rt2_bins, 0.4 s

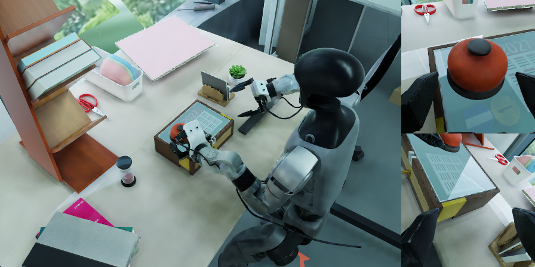R 306 -117 113, 68 64 -35, 73 -52 45, 80. L 368 84 94, 87 -35 -35, -37 -93 2, 84. Camera -129 679 1012, 38 -52 -76, -81 -59 0

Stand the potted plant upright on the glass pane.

0 142 72 113 158 145 54 9 107 136 146 128 128 128 0
